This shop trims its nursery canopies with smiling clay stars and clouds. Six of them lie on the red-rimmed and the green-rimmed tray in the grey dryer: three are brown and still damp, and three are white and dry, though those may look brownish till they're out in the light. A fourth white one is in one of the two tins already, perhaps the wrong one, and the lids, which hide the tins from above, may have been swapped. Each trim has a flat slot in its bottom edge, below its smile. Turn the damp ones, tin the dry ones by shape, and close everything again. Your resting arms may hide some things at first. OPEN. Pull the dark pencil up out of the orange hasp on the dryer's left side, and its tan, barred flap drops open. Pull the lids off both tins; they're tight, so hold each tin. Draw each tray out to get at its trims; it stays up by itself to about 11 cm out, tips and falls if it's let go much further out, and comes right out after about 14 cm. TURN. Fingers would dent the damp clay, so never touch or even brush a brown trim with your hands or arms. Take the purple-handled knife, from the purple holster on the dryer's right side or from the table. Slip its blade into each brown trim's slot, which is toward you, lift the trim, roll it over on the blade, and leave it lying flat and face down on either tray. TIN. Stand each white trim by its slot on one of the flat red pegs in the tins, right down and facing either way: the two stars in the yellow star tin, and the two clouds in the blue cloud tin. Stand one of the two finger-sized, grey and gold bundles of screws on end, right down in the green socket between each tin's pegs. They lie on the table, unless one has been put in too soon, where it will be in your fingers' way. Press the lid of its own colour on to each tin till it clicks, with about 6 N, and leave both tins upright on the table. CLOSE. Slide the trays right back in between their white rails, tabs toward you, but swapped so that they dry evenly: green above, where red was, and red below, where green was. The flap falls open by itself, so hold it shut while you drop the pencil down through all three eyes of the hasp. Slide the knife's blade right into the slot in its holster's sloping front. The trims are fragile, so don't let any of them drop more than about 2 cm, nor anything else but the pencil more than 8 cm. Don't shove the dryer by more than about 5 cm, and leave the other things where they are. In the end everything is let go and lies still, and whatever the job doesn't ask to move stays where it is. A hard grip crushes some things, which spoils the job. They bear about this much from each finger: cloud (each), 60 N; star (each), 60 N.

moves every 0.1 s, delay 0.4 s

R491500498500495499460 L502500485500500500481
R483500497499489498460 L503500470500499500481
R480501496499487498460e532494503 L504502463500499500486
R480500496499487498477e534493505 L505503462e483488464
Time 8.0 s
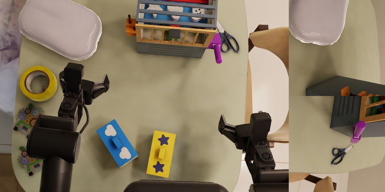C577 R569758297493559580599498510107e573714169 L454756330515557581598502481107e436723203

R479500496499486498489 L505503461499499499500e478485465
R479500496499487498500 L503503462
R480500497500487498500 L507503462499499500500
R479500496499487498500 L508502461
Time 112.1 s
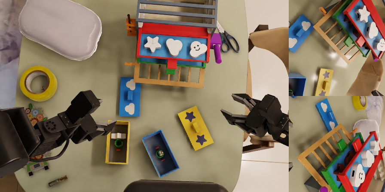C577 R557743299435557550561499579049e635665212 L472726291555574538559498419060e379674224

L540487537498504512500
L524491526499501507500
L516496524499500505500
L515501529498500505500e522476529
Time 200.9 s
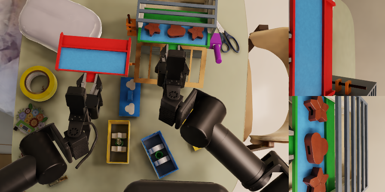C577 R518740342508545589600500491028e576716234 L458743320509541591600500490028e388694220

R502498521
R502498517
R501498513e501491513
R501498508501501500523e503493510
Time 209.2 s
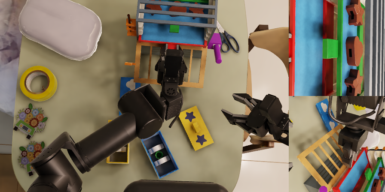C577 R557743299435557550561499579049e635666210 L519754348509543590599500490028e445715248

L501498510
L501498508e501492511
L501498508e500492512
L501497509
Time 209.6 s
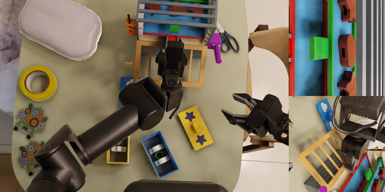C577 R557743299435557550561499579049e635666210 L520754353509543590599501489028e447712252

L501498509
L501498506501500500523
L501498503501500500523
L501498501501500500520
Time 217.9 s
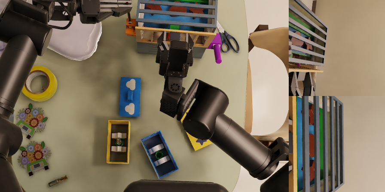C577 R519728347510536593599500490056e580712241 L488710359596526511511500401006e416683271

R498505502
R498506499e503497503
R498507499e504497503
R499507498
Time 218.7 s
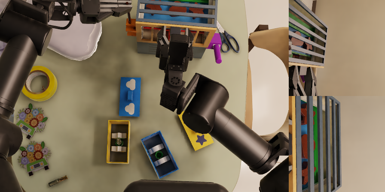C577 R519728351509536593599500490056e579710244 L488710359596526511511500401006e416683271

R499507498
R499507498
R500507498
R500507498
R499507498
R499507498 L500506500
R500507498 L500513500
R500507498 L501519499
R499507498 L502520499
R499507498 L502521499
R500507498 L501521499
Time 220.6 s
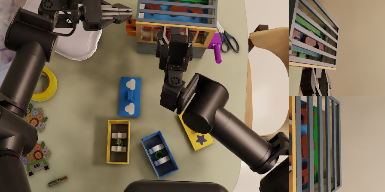C577 R519728351509536593599500490056e580710244 L487722360596525511511500401006e423687272

R500507498 L500507499
R499507498 L500504499500500501525
R499507498 L500502499500501501525
R500507498 L500502499500501500520
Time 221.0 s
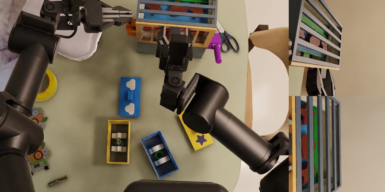C577 R519728351509536593599500490056e580710244 L488726360596525511511500401006e426688273

R500507498 L501501500500500500506
R499507498 L502499500
R499507498
R500507498
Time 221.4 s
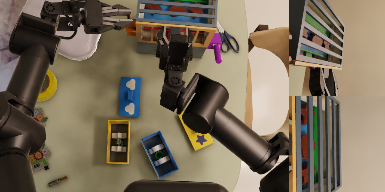C577 R519728351509536593599500490056e580710244 L487727359596526511511500401027e427688273

R500507498
R499507498
R499507498
R500507498
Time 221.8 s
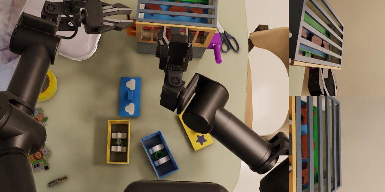C577 R519728351509536593599500490056e580710244 L488727360596526511511500401030e427688273

R500507498
R499507498
R499507498
R500507498
R500507498
R499507498
R499507498
R500507498
R500507498
R499507498
R499507489 L485497498
R498507481 L471494495
R496508481 L472495497500499501500
R494509480 L481503486499499505506
R495508478 L486509475498499507506
R495508478 L483513472498499508500
R496508486 L484515472497498508500
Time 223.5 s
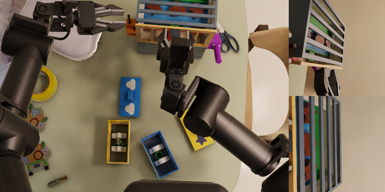C577 R519727348510536593599500489057e581711242 L481726358596526511511500401030e422688271

R497508493 L485515469497499509500
R497508495 L483516467497499509500
R497508495 L488511478498499506500
R497508495 L489511478498499506500
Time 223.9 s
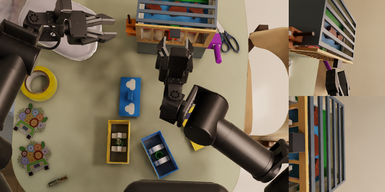C577 R519728342510536593599500489057e582712239 L475729350593535512514499401036e408687263

R497508495 L488513473498498508500
R498506496 L483516468497498510500
R499503498 L489511477498499507500
R499502499 L489510478498499506500e487495484
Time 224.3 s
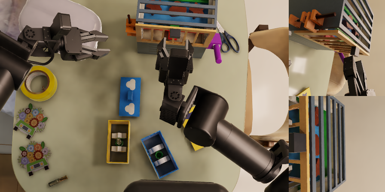C577 R519728342510536593599500489056e582712239 L470734340588545513516497401036e396684254

L487512473498499508500e486493481
L484515469497498509500
L490510479498499506500
L490510479498499506500
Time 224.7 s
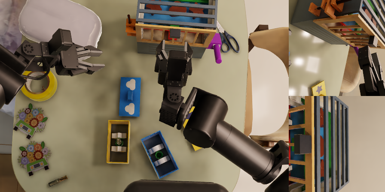C577 R518729341509537592600500490056e582712239 L465739330582555513518497402036e389680247

L487512474498498508500
L483515468497498510500
L489510478498499506500
L490510478498499506500
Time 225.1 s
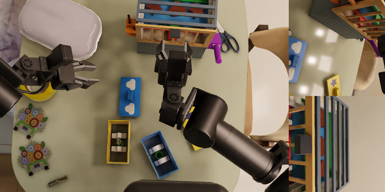C577 R518729340509537592600500490056e582712239 L460744320576564513521496402036e384677240

L487513473498498508500
L484515467497498510500
Re503497503 L489510478497499506500
Re504497503 L490510479498500506500
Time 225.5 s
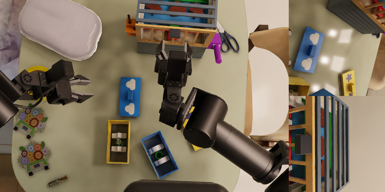C577 R518730340509537592600500490056e582712239 L455748311568572513524496403036e380671235

R501498501 L487513474498499508500
L485515467497498509500
L490510478498499506500
L490510478497499506500
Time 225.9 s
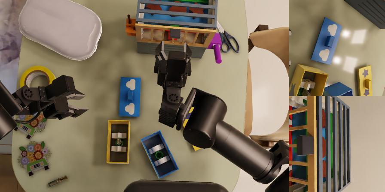C577 R518730340509538592600500490056e583712239 L450753301560579513526496404036e377667231

L487512474497498508500
L485514467497498509500
L491509478498499506500
L490510478498499506500
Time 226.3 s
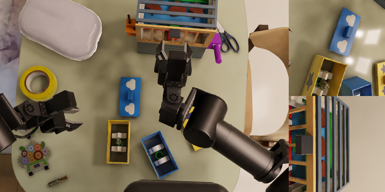C577 R518730340509537592600499490056e583712239 L445758291551585511529496404036e375663228

L487512475498498508500
L485515466496498510500
L491510477497499506500
L492509478498499505500
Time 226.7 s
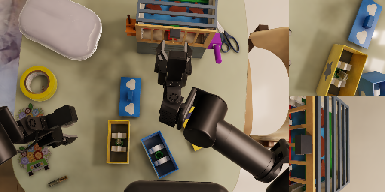C577 R518730340509537592600499490056e583712240 L440763281541591510531496405036e374660225

L487512474498498508500
L486515466496498509500
L492510477497499505500
L491510477498499506500
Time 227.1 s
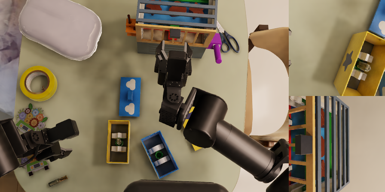C577 R518730340509537592600500490056e583712240 L435767271531595508534497406036e374658224

L487512474498498508500
L488513467496498508500
L492510478497499505500
L495508481498499504500
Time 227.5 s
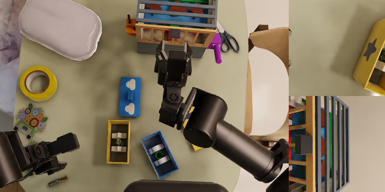C577 R518730340509537592600500490056e583712240 L430772262520598506536498407036e374658223

L494508484499499505500
L495507482498499504500
L497506486498499503500
L497505489498499503500
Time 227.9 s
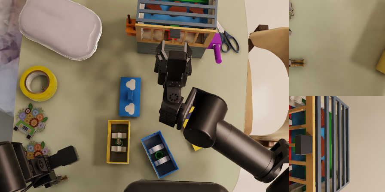C577 R518730340509537592600500490056e583712240 L425776252510599504538499408036e374659222

L498504492
L498504493499499501500
L497504493500499502500
L497504493
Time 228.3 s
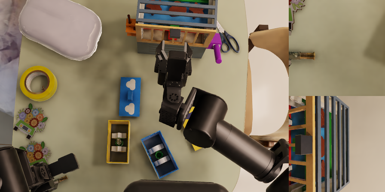C577 R518730340509537592600500490056e583712240 L422779247504600502540500408036e374661222

L498503492499500502500
L499502496
L501501498
hold
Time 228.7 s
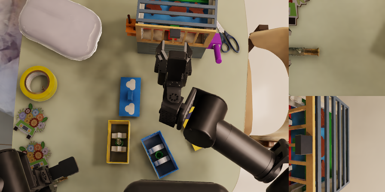C577 R518730340509537592600500490056e583712240 L421780244501600502540501408036e374662222

hold
hold
hold
R500500495501492497478
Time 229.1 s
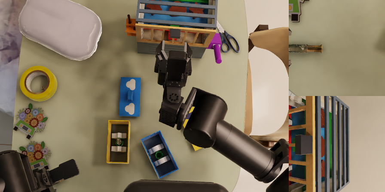C577 R518730340509537592600500490056e584711240 L421781242500600501540501408036e374662222

R499501490501485493478
R501502487501483491484
R499500487502482491495
R500500487502482491500
R501500487502482491500
R500500487502482491500
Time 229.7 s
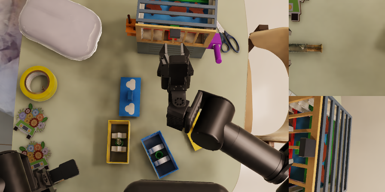C577 R517730338498536593600494504037e590709239 L421781242500600501540501408036e374662222

R501500487501483491500
R501500487501483491500 L500510501
R501499488502483491500e519484497 L500520501500501500500
R501500488502483491500e517485496 L501526500
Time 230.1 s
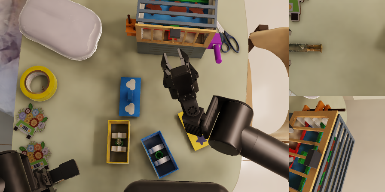C577 R516730332478536591594482530034e602703238 L421781242500600501540501408036e374663222

R500501487502483491500 L501526499499501500500
R501501488502482491500 L501516500499501499464
R500501487501482491500 L500505500499501500464
R501499489502484491500 L499485501500500500476
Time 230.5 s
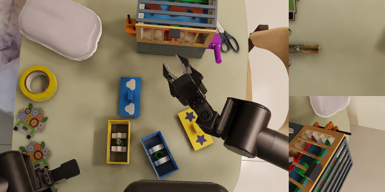C577 R516730327460538583580470552034e611695238 L421786243500600501540501408036e375666222

R500499489502485492500 L499470501500500500485
R501500493501489495500 L498473504501500500485
R501500492501488494500 L509480511501503496485
R500501489501485492500 L520482515499505492490
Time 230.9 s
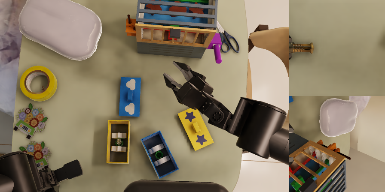C577 R515731321445542572560461570034e617689237 L422790242501600500539499408016e376670223

R501500490502485492500 L528483521499506489490
R500500491502487494500 L530486522499506488490
R501501493501489495500 L527489520500505489490
R502502494501489494500 L527489520500506490490
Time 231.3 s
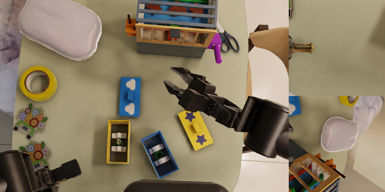C577 R515731316436547560541455579034e620683238 L425781243505600498536496407016e374664222

R502501493502488493500 L528489521499506489490
R502501493501489494500 L528489521499505489490
R502501494501489494500e501498500 L526489521499505490490
R502501494501488494500e500499501 L529489521499506489490
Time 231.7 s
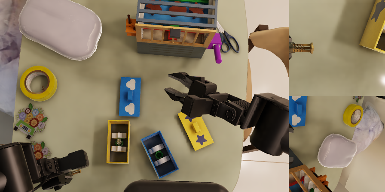C577 R514731312429552548521451585034e622680238 L436776249521598494527488405016e375663224

R501500494501490495500 L527489521500506489490
R500501494502490495500 L527489520500506489490
R500501492501488494500 L528489521499506489490
R500502493501489494500 L527490520499505489490
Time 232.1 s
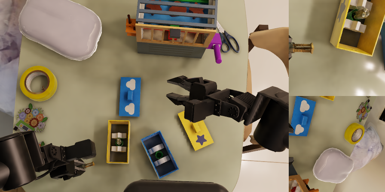C577 R514732308427558536501449586034e622677239 L448771255535593488517481403016e376666226

R500500495502489494500 L527489521499505489490
R500501492501487494500 L528488520499506489490
R500500494501489495500 L528489520500505489490e511521509
R500501494501489495500 L528489520499505489490e513522509
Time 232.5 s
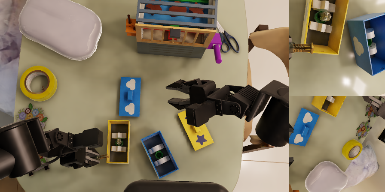C577 R514732304426563524483448584034e622676241 L460767262549585482505477403016e378671229

R500501492501488494500 L529490518498506489490
R500501494501489494500 L528490518499506489490
R500501494502489494500 L528489520499505489490
R500501493502488494500 L529488520498505489490
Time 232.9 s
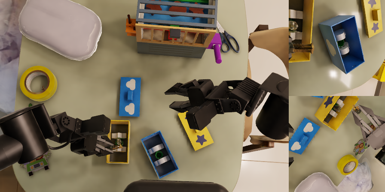C577 R514732300428569512465449579034e621674243 L471762268560576476493475404016e382678234

R500501493501488495500 L528488519499505489490
R500501494501488494500 L528488519499506489490
R500501494501489494500 L528489519498506489490
R499500494501490495500e493503507 L528489518499505489490
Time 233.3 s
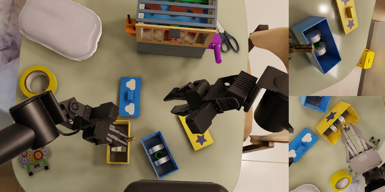C577 R514732296433574502448452570034e619673247 L483759274569565468481473406016e388686239

R500501497501494497500e495504504 L517493513500502494490
R499500498501495498500 L513494510499502495490
R500501497501494497500 L512494510499503495490
R500501498501495497500 L513494510500503495490
